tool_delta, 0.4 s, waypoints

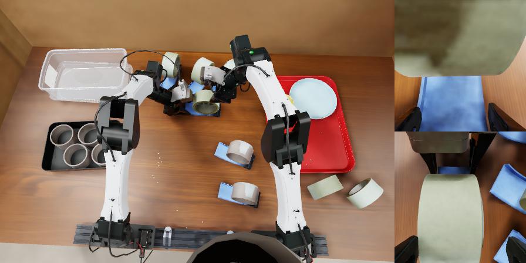R 54 783 484, -54 84 7, 8 -4 100, 67. L -41 886 480, 77 64 -5, -4 -3 -100, 54. Camera 908, 0 92 39, 100 0 0

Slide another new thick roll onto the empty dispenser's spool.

R497496500502498502501 L499496495503500500459
